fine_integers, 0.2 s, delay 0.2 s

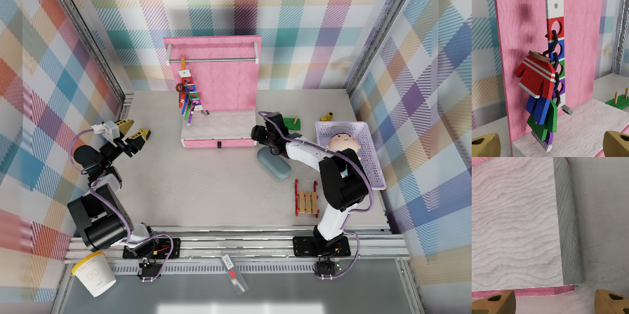R 431 -103 107, 67 28 -69, -4 -91 -41, 43. L 345 333 278, 76 -64 9, -65 -76 1, 57. Camera -161 1 954, 50 0 -87, -1 -100 -1
43100,-10348,10748,-25731,2644,-9701,4340,34523,33308,27830,17187,-6173,18750,5723

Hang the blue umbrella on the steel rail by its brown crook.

41946,-16491,11925,-28330,-1661,-8712,4428,34522,33299,27804,17186,-6174,18743,5673
